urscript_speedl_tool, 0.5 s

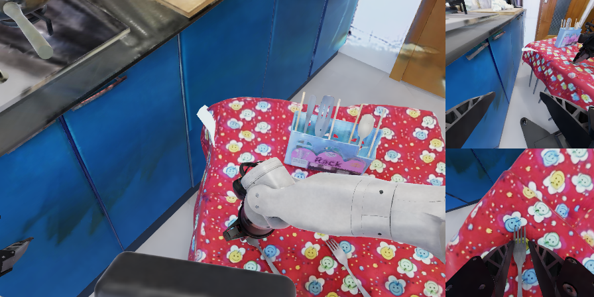R 58 834 405, -13 97 21, 85 0 53, 27. L -391 697 340, 43 58 69, 85 1 -53, 82. Camera 849, 0 79 61, 100 0 0

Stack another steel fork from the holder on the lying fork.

speedl(in_tool([0.006, 0.001, -0.023, 0.01, 0.00, 0.01]), a=5) # right
rq_move(156) # right
speedl(in_tool([0.000, 0.000, 0.000, 0.00, 0.00, 0.00]), a=5) # left
rq_move(0) # left
